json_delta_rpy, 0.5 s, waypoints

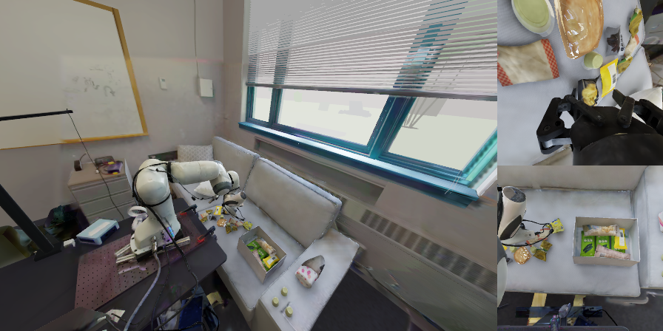R 526 214 36, -15 54 -83, -40 73 55, 82. Camera -73 -677 1075, 62 64 -45, 74 -67 6

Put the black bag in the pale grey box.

{"arm": {"position": {"x": 5.3, "y": 2.0, "z": -13.8}, "rotation": {"roll": -1.2, "pitch": -1.2, "yaw": 1.1}}}
